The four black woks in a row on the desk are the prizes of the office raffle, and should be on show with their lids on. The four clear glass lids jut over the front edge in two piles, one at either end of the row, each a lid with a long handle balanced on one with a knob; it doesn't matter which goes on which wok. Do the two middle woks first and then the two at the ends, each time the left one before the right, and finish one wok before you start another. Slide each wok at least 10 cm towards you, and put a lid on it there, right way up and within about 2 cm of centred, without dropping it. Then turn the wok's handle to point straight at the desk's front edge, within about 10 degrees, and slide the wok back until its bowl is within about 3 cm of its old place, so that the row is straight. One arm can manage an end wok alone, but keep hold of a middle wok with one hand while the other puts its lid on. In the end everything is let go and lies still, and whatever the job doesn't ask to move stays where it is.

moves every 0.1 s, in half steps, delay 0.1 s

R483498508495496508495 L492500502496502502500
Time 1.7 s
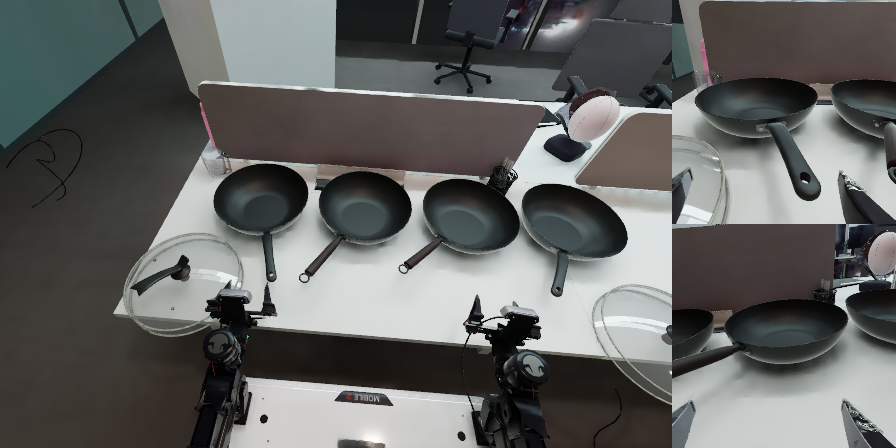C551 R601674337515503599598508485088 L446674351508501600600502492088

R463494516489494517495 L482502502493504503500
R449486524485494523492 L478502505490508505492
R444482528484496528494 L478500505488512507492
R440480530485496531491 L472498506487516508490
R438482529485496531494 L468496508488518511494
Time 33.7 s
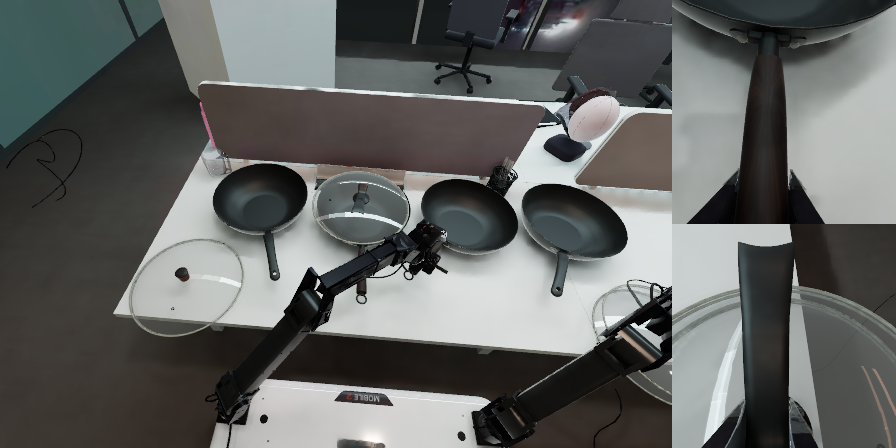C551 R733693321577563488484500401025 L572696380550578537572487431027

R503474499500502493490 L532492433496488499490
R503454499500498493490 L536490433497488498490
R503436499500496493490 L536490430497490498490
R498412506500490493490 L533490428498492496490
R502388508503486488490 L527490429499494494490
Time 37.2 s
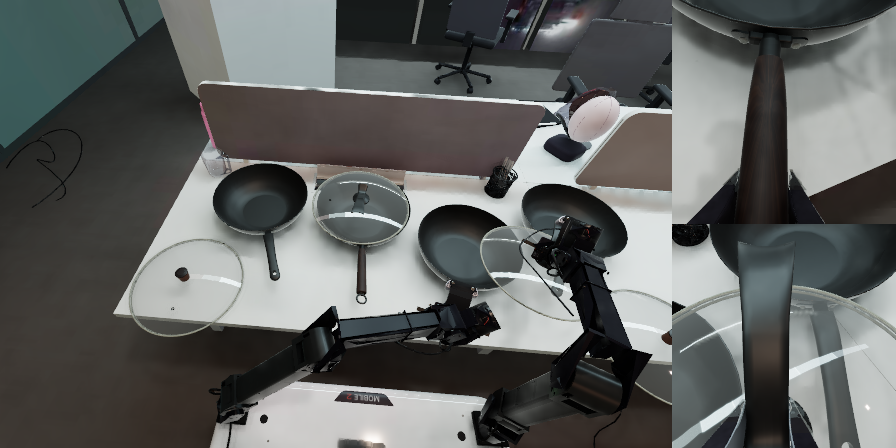C551 R649673371542569559582500442025 L579696337536578551589488456027

R447444563524478489490 L499496502
R449446564524480489490 L500496500
R447448566524480492490
R446452565522478493490
R447452566523478494490
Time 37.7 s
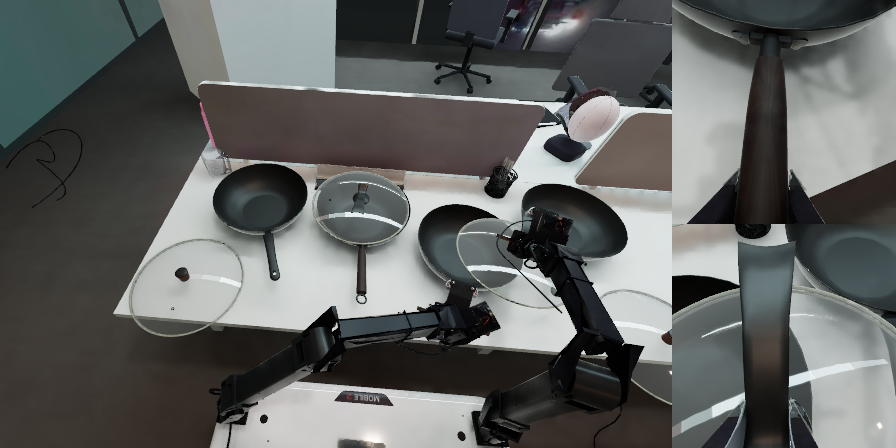C551 R633674379530569566591501457025 L579696338536578552589488456027

R446448568524478492490
R442446570526478493490
R444448568525478495490
R468446553525486495490
R474446547525488495490
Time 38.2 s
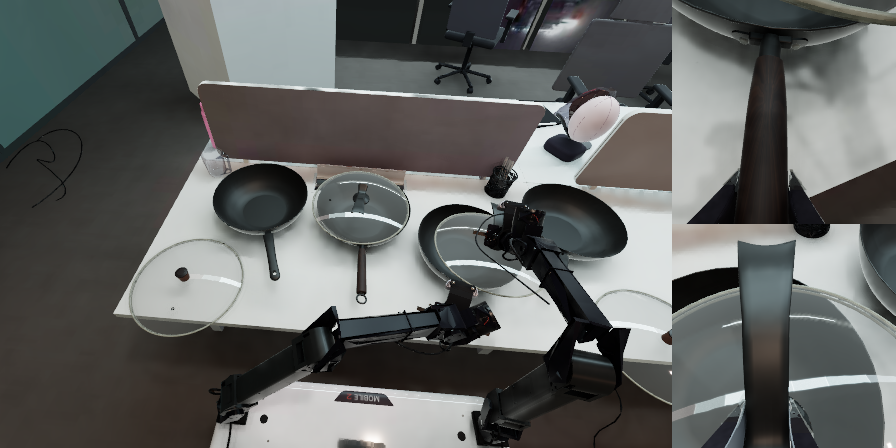C551 R619676388518569570596501474025 L579696338536578552589488456027

R473446549524488496490
R474446550525490495490
R477446547524490496490
R479446543524490496490
R485446541524492499490
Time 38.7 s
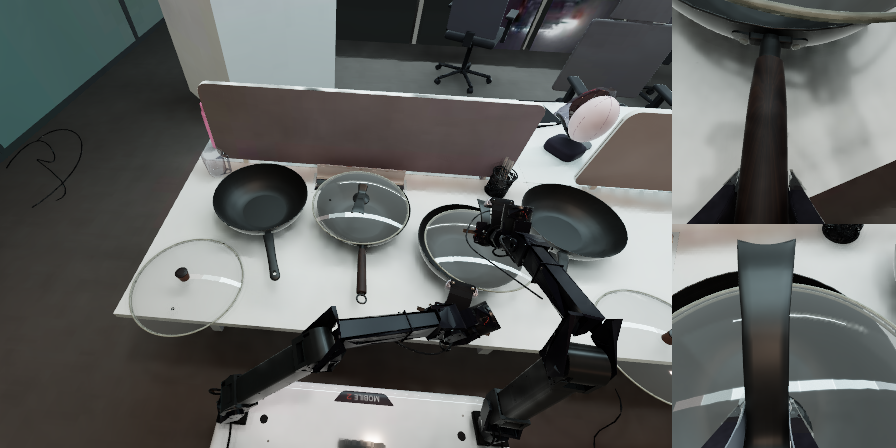C551 R613677392513569571598501481025 L579696338536578552589488456027

R487446539524494499490
R487442539525494498490
R485442541525494498490
R485442541525494498490
R489442538524494499490
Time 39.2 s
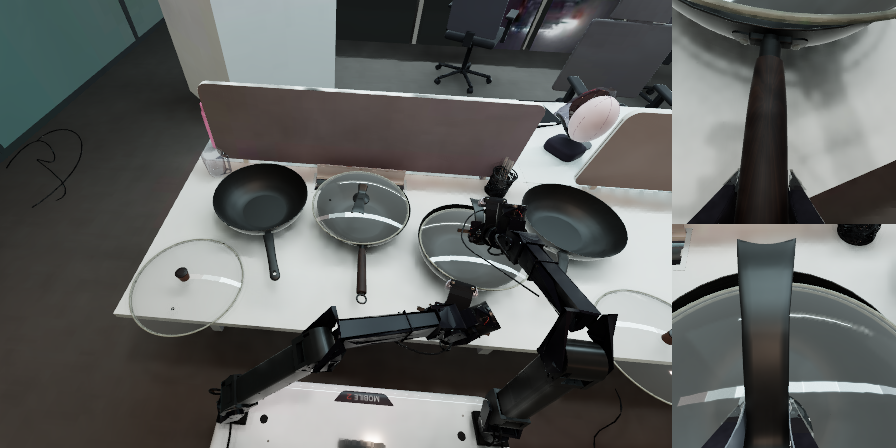C551 R609678394511569571599500485025 L579696338536578552589488456027

R494440534524496499490
R496442531524498499490
R499442531524498499490
R499442531525498498490
R499442531525498498490
R498446529523498498490
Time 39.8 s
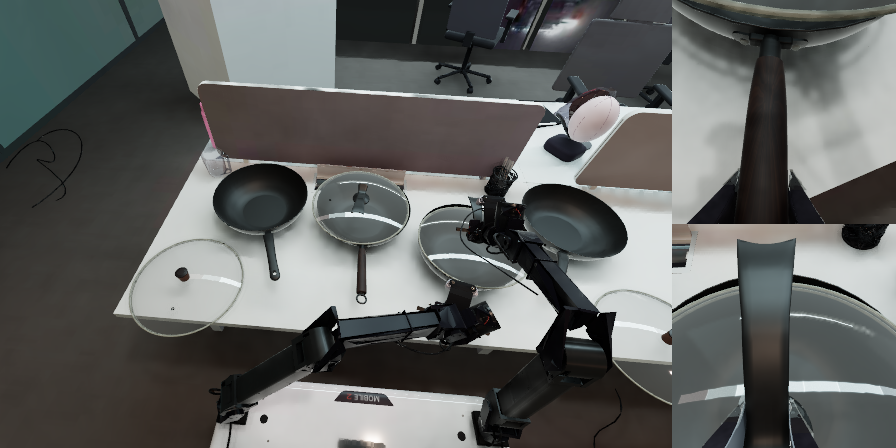C551 R609677395510568573599501486025 L579695338536578552589488456027

R499454523519498500490
R500472512512500500490
R502490501
R503496499
hold
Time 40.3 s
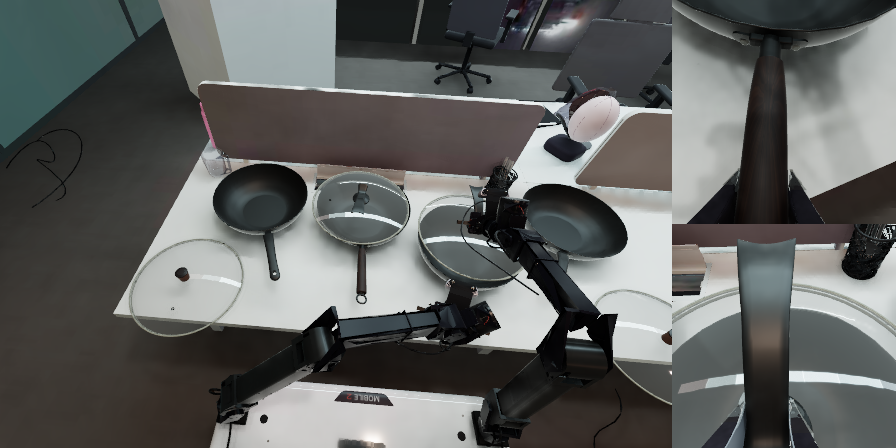C551 R608671399509561579599502488025 L579695338536578552589488456027

hold
R504516501
R505534503503500499490
R505542503
R505542503503500499490
R506536506
R503532507
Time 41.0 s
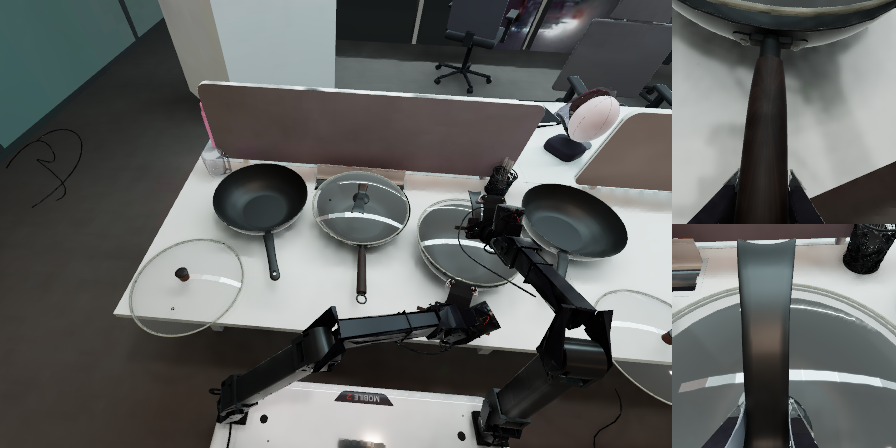C551 R608677399509560580599502487025 L579695338536578552589488456027

R501532506
R501534503
R501526503498498499532
R500520500498498499532
R499530494493498500525
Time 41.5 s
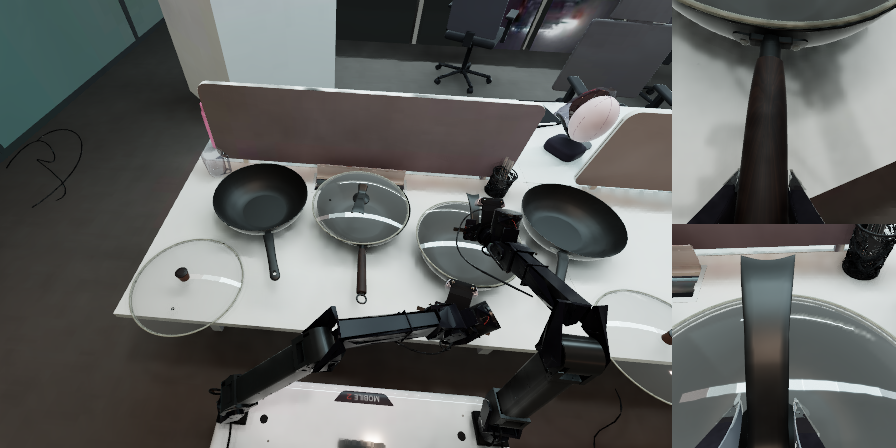C551 R609676402510553585599502487040 L579695338536578552589488456027

R496570476476498504506
R496584473471498505500
R496584473469500504500
R496570476475500502500
R498544482483500501500 L500500500500500500525
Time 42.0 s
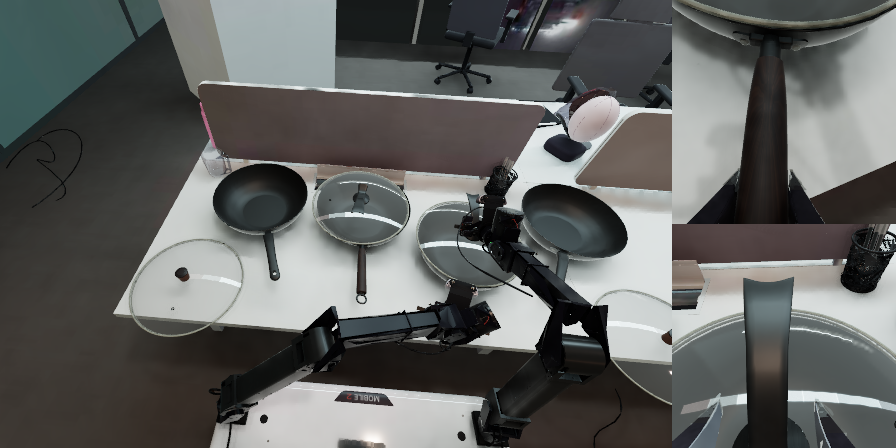C551 R609678402509553584599502488055 L579695338536578552589488456027

R499524490490500501500 L500500500500500500525
R499508490 L501500498497500501525
R499498487 L500522486492504505509
R496474469498500499506 L493520474490506508506
R493452452500502500506 L490504472493504507500
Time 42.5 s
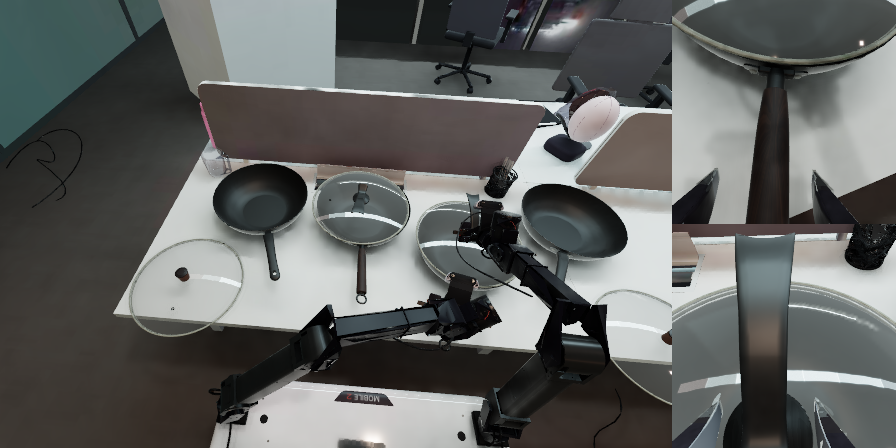C551 R609681398509559581599502488056 L579691340537575555590487458055

R493448452 L491488477495502504500
R484468444491506503500 L476466482497500501505
R474488433480508506500 L462452485496498499505
R469494430477510506500 L458450487494496501500
R469496430477512506500 L446472503495494504500
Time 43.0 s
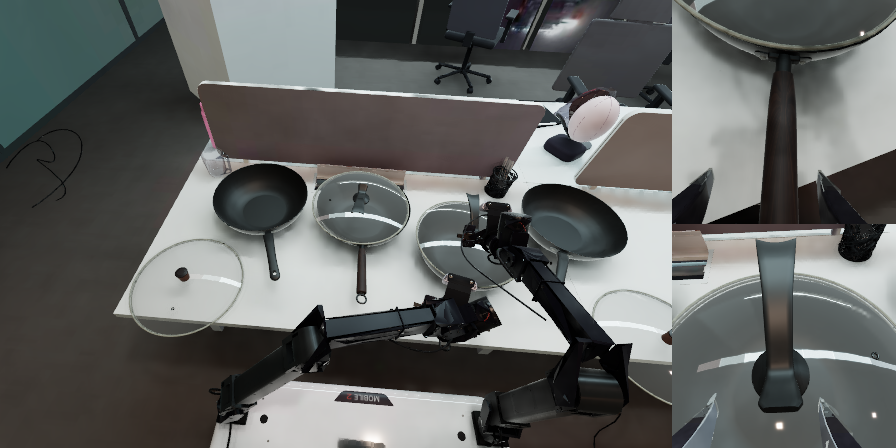C551 R605672386510563577599503485060 L574684336536577553590487458062

R469498430477514506500 L431492515494492506500
R469500430477514506500 L429494525492490505500
R470508428477516506500 L434492528492490502500
R470512428477516506500 L433492526492490502500
R472512429477516506500 L434496521491490503500
